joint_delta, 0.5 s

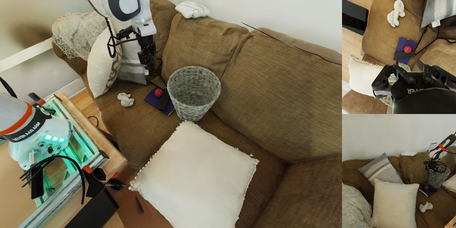R joints 1 29 -4 -120 -3 139 67, 538 -42 284, -16 -5 -99, 92 35 -17, 66. Camera 222 -531 719, 31 39 -87, 65 -75 -10

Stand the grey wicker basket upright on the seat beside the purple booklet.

R466572493647466423391499
